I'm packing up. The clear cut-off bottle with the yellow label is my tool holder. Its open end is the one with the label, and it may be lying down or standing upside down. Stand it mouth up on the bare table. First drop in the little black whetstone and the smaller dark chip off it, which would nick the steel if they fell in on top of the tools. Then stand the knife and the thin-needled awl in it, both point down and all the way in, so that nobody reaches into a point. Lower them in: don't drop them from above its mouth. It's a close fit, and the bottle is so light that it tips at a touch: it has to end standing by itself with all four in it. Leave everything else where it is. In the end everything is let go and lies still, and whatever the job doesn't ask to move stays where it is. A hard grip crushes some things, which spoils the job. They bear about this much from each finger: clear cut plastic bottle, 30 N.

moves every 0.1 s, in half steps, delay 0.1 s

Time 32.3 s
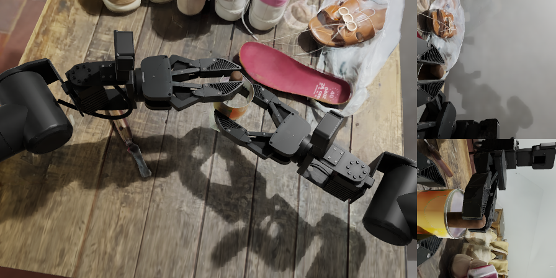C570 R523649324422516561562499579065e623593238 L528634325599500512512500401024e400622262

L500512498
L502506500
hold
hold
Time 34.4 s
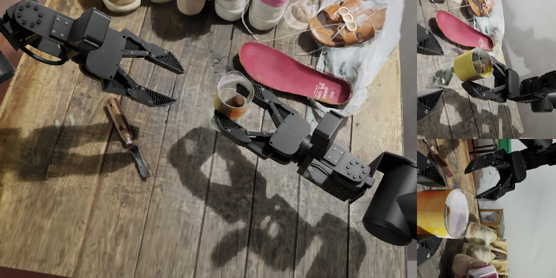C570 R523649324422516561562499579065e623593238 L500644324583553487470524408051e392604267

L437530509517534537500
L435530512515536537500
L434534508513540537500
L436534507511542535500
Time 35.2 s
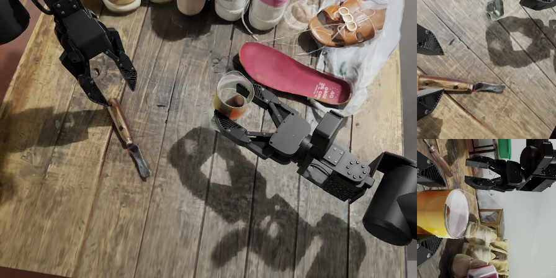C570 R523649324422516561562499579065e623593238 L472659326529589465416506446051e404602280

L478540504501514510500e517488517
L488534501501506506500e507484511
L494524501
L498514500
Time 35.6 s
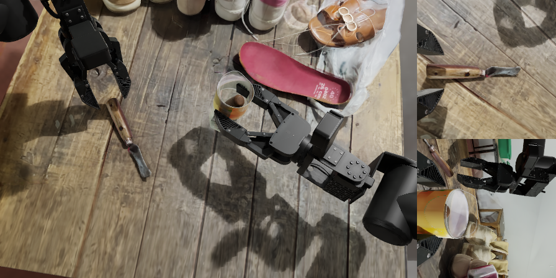C570 R523649324422516561562499579065e623593238 L468666327519591464411500454051e408600283

L500506500
hold
hold
hold
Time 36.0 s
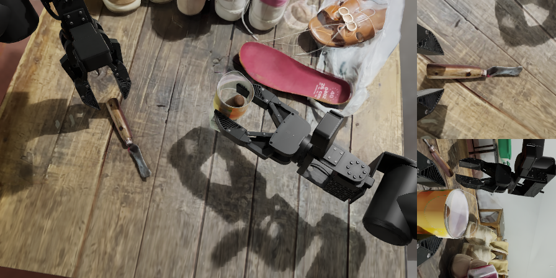C570 R523649324422516561562499579065e623593238 L468668327519591464411500454051e408601283

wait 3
L500506500
L500512500
L500514498
L500514500
L500514500e505486508
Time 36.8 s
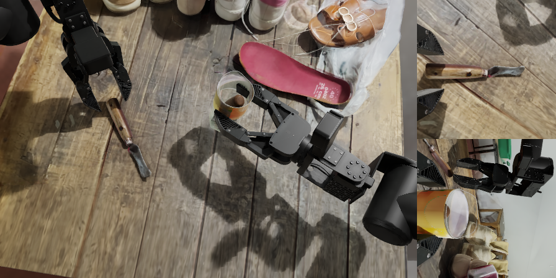C570 R523649324422516561562499579065e623593238 L468670327519591464411500454051e408601283

L500514500e503482508
L496512502
L496512502
L500512500
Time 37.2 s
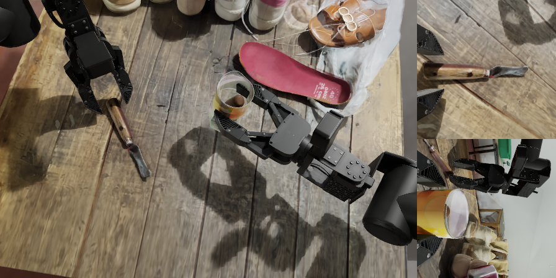C570 R523649324422516561562499579065e623593238 L468673327519591464411500454051e409600284

L500514500
L500514500
L500510500e503490506
Le501488506
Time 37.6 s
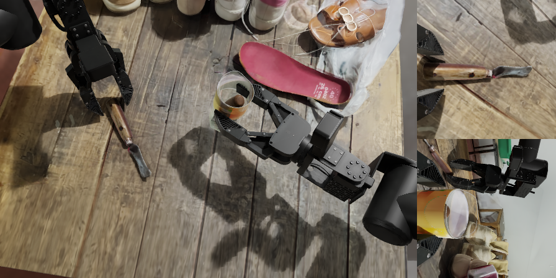C570 R523649324422516561562499579065e623593238 L469676327519591464411500454051e410600284

L496498502
hold
hold
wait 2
L500498500500500500460
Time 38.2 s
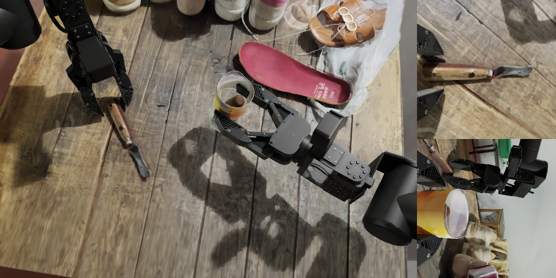C570 R523649324422516561562499579065e623593238 L468676327519591464411500454051e410599285

L500498500500500500460
L500498498500500500466
L500498498500500500483
L500498500500500500483
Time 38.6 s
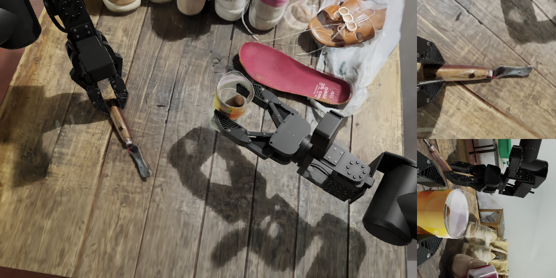C570 R523649324422516561562499579065e623593238 L468676327519591464411500454026e410599285

L500498500500500500483
L500484500
L500470500e492474503
L519438510509508489490e488464503
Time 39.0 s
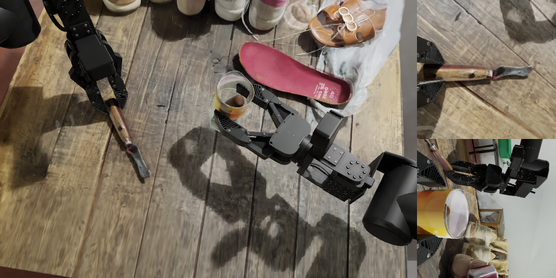C570 R523649324422516561562499579065e623593238 L468674326519591464411500454026e409598285

L532416519517516483490
L552412524528524472490
L567418528535528465490
L566420524537530467490
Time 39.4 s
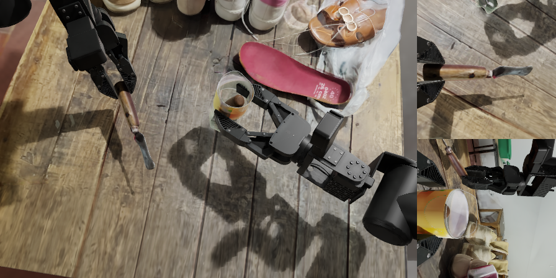C570 R523649324422516561562499579065e623593238 L478657331531592476407524470026e407591285

L566418522540530471490
L566412518544530472490
L563410515544530472490
L561408509546528476490e492498495
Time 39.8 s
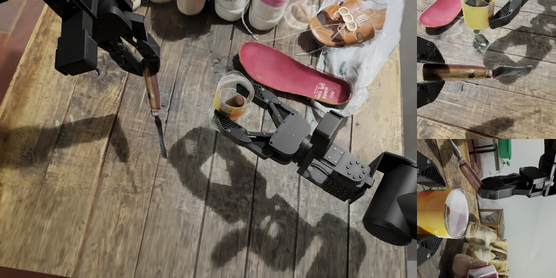C570 R523649324422516561562499579065e623593238 L492640335547588495412547501026e406588285

L559406505546528478490e494502495
L560406497548528478490
L556408495551526482490
L553408485551524486490
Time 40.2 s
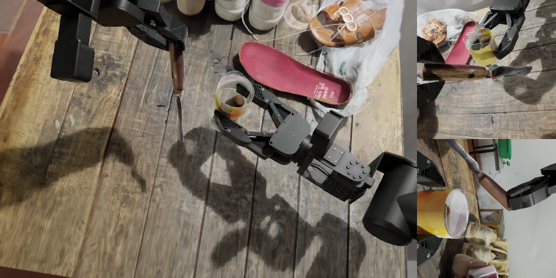C570 R523649324422516561562499579065e623593238 L502624336558580512421553531026e404587284

L551408482551524486490
L550412478553522487490
L548418476555520491490
L548422470556518493490
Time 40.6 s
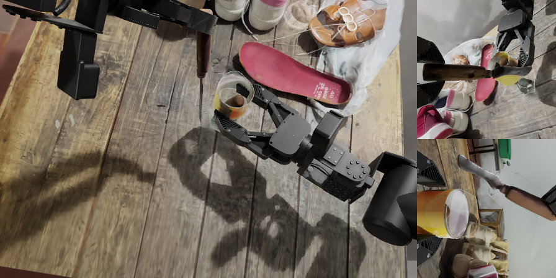C570 R523649324422516561562499579065e623593238 L512607333568567531432541561026e402587283

L545424466556516495490e504516502
L541436466550512498490e510518505
L541448466546512498490
L534464473538508499490
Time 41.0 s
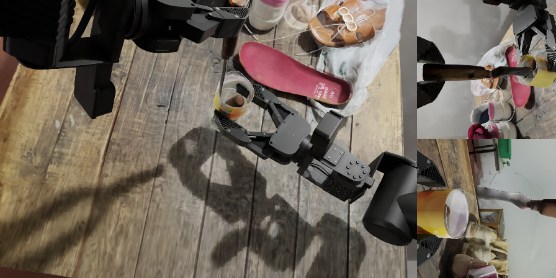C570 R523649324422516561562499579065e623593238 L521593328573550547440514578026e403589283

L528478474530506499490
L517498483516504499490
L507512491506502499490
L502510498
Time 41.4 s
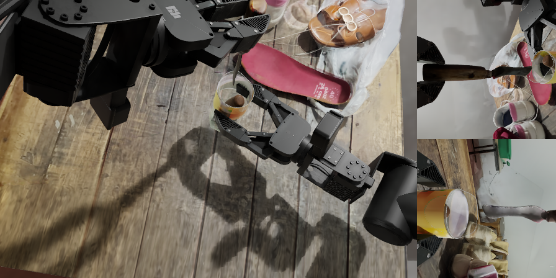C570 R523649324422516561562499579065e623593238 L525590324575541552443500582026e404590283

L500504498
hold
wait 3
L500530500
L500560500
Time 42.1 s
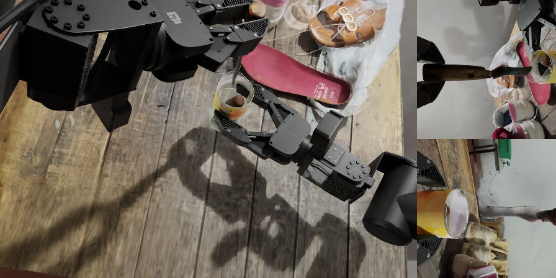C570 R523649324422516561562499579065e623593238 L525592324575541553443500582026e403592282

L500572496
L502572496
L502570498
L499568494
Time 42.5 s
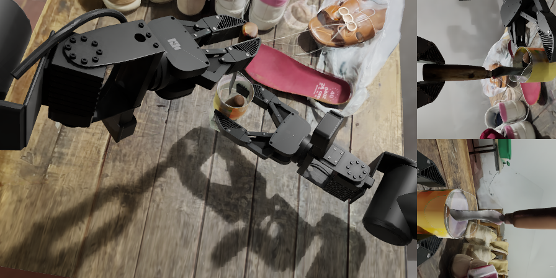C570 R523649324422516561562499579065e623593238 L526606324575540553442499582026e401599278

L499544494
L500536496
L500532500
L500536496
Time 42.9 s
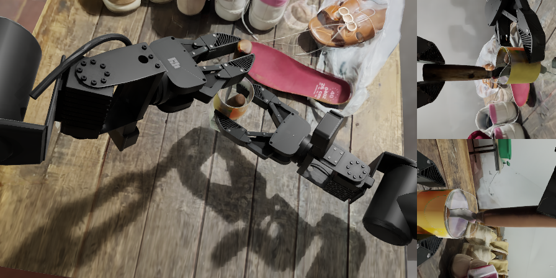C570 R523649324422516561562499579065e623593238 L525613324575540553442499582026e400603276

L502528496
L502522496
L500518498
L500516498
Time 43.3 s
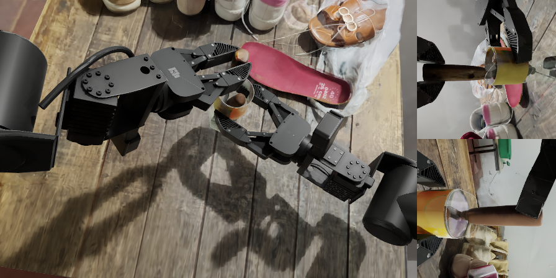C570 R523649324422516561562499579065e623593238 L525618324575541553442500582026e399606274

L500516498e501516492
L502516498e501516492
L502514498
L502506498
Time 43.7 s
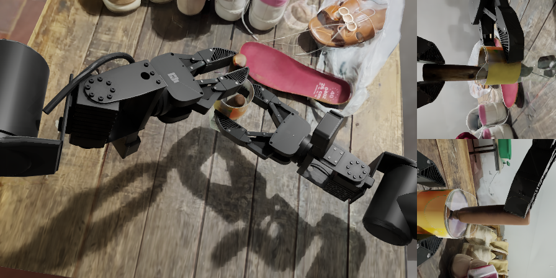C570 R523649324422516561562499579065e623593238 L525621324574541553442500582026e399608273

hold
hold
hold
L500506500
L500512500
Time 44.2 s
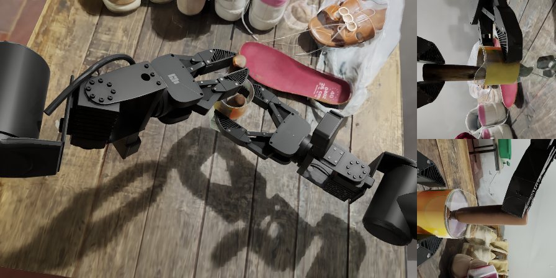C570 R523649324422516561562499579065e623593238 L525622324575541553442500582026e399608272

L500516498
L500516500
L500516500
L500516500
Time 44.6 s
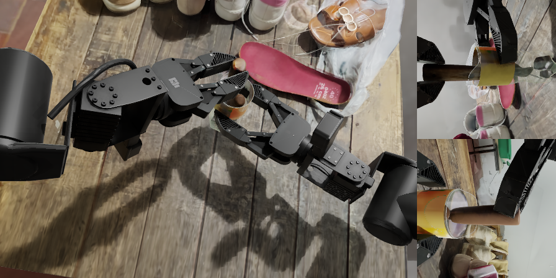C570 R523649324422516561562499579065e623593238 L526624324575541552443500582026e399609271

L498518500
L498518500
L498518500
L498512502
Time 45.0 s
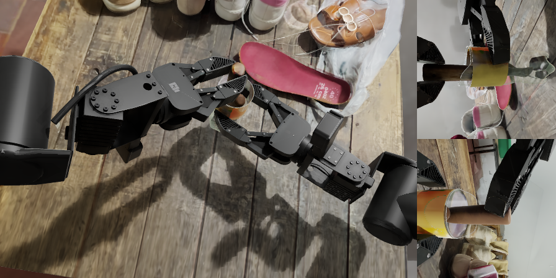C570 R523649324422516561562499579065e623593238 L526627324575541552443500582026e399610270

L498512502
L500514500
L500518500
L500520500
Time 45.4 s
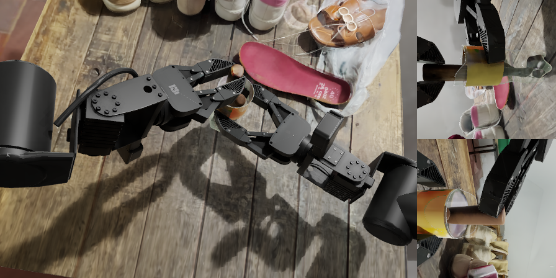C570 R523649324422516561562499579065e623593238 L526630324575540553442499582026e398611270

L500520498
L500516498
L500516498
L500518498
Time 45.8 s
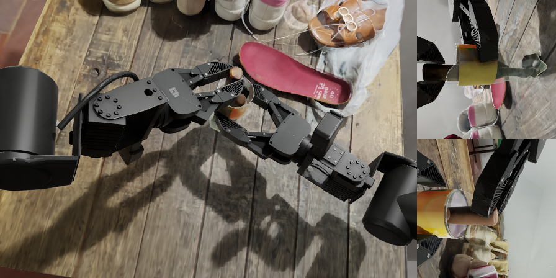C570 R523649324422516561562499579065e623593238 L525632324575540553442499582026e398612269

L500520496
L500500500500500500490
L500500500
hold
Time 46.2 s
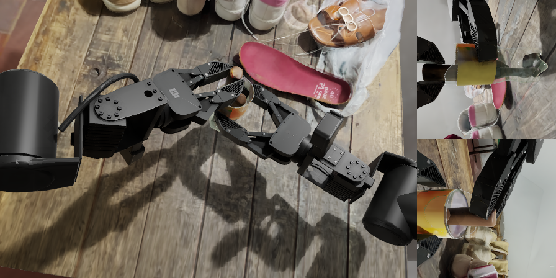C570 R523649324422516561562499579065e623593238 L526632325575539553442499582026e398612268

hold
hold
L500502500500500500540
L500502500500500500540
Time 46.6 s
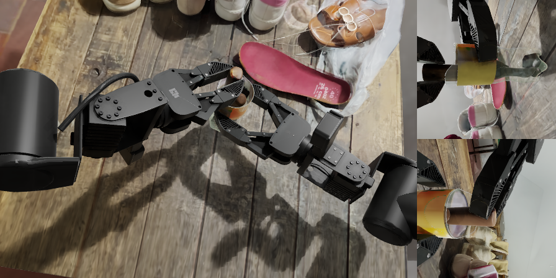C570 R523649324422516561562499579065e623593238 L526632325575539553442499582028e398612268

L500502500500500500535
L500500500500500500517
L500500500500500500505
hold
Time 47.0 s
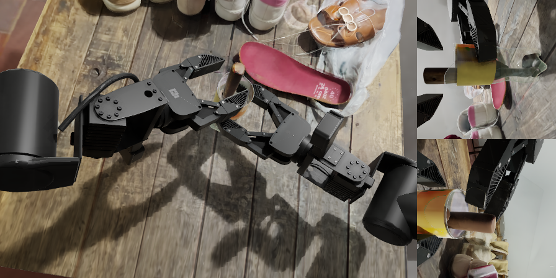C570 R523649324422516561562499579065e623593238 L526632324575539553442499582065e398612268

hold
hold
R500500500500500500537 L492496495
R500498500500500500537 L481490488
R500498500500500500530 L462476473
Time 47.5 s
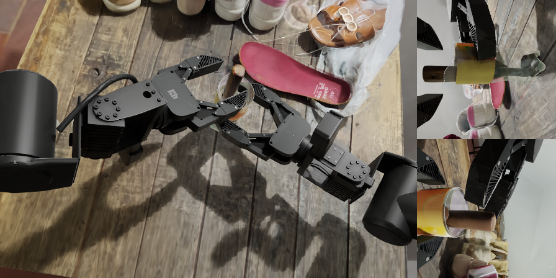C570 R523649324422516561562499579080e623592238 L525632324575540553442499582065e396611267

R500498500500500500512 L449468464
R507496493 L444466461
R519494486 L444466461
R542490470 L453470468
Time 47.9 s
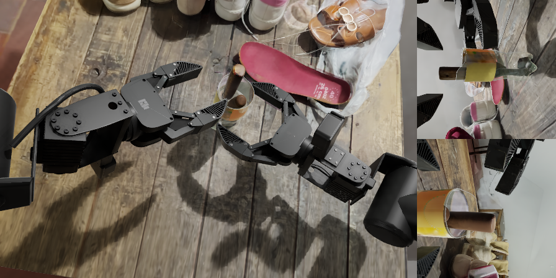C570 R524649323422516561562500579102e625592235 L513626316575540553442500582065e386602259

R557484457 L464476475
R564480454 L476484482
R563478456 L485490487
R551482465 L493494493
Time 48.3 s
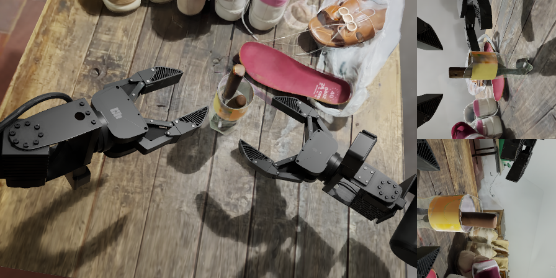C570 R534647314422517560561500579102e629589225 L508623312575540553442499582065e380595253

R542484472 L498496496
R527488482
R519492490
R508494495 L502496500
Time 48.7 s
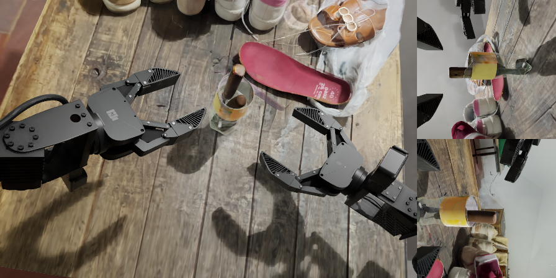C570 R542645309422517561562500579102e632586215 L507623312575540553442499582065e379594252

R504494498 L502496500
R500496500
hold
hold
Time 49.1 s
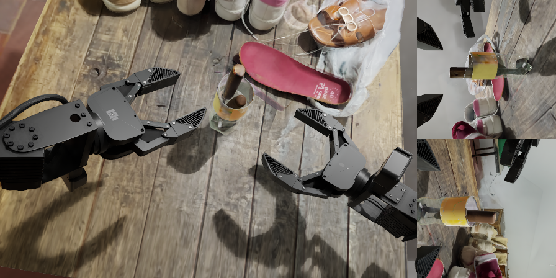C570 R542644309422516561562500579102e632586214 L507623312575540553442499582065e379594252

hold
hold
hold
hold
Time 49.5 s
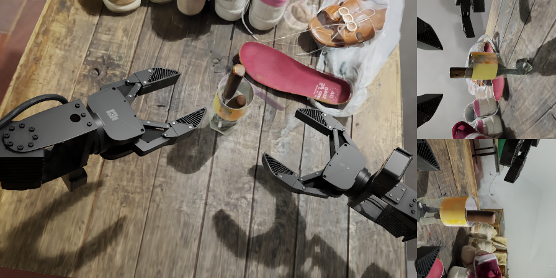C570 R543644309422516561562500579102e632586214 L507623312575540553442499582065e379594252

hold
hold
hold
hold
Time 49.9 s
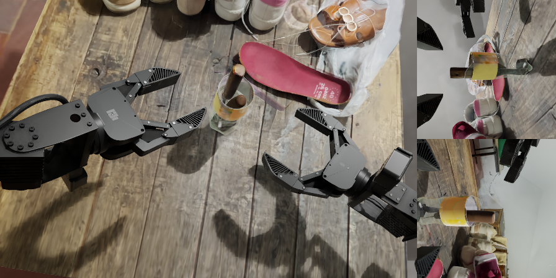C570 R543644309422516561562500579102e632586214 L507622312575540553442499582065e379594252

hold
hold
hold
hold
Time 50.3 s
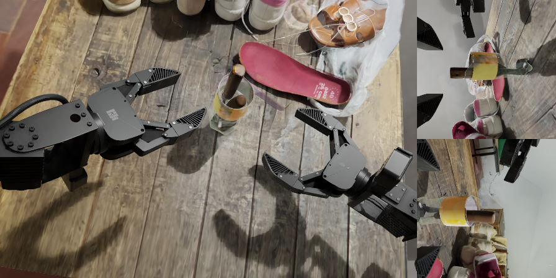C570 R543644309422516561562500579102e632586214 L507622312575540553442499582065e379594252

done
